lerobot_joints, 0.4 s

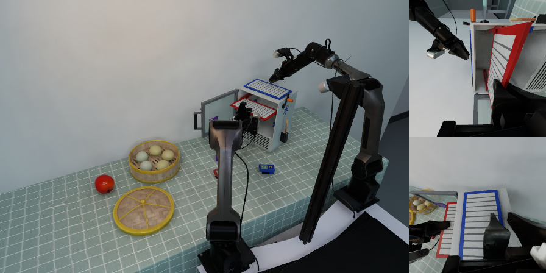R joints -3 107 -109 23 59 -24, 502 -242 304, 63 32 -71, 35 -93 -11, 31. L joints -31 120 -73 41 -51 61, 439 -80 210, 50 -86 -1, -1 1 -100, 5. Camera -441 580 841, 73 -37 -58, -45 -89 0
{"right_j1.pos": -3.2, "right_j2.pos": 106.8, "right_j3.pos": -109.3, "right_j4.pos": 22.6, "right_j5.pos": 58.6, "right_j6.pos": -24.2, "right_grip.pos": 32, "left_j1.pos": -31.2, "left_j2.pos": 119.6, "left_j3.pos": -73.3, "left_j4.pos": 40.8, "left_j5.pos": -50.5, "left_j6.pos": 61.1, "left_grip.pos": 5}

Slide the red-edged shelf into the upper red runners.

{"right_j1.pos": -3.2, "right_j2.pos": 106.8, "right_j3.pos": -109.3, "right_j4.pos": 22.6, "right_j5.pos": 58.6, "right_j6.pos": -24.2, "right_grip.pos": 32, "left_j1.pos": -32.5, "left_j2.pos": 121.5, "left_j3.pos": -76.4, "left_j4.pos": 39.5, "left_j5.pos": -49.5, "left_j6.pos": 61.6, "left_grip.pos": 0}
